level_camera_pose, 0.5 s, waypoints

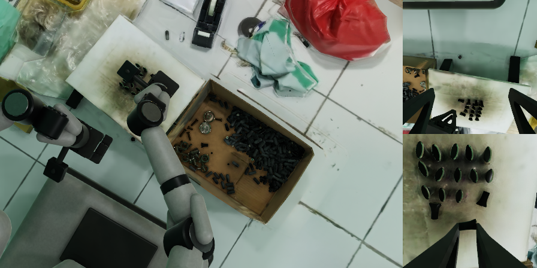R -121 1312 214, -11 96 25, 62 -13 77, 20. L -274 1187 76, 3 100 -4, -87 5 49, 89. Camera 1462, 0 100 8, 100 0 0
R470828304489596525562487577020 L432797269503600496413505549089

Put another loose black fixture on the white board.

R468831305488596525563488576000
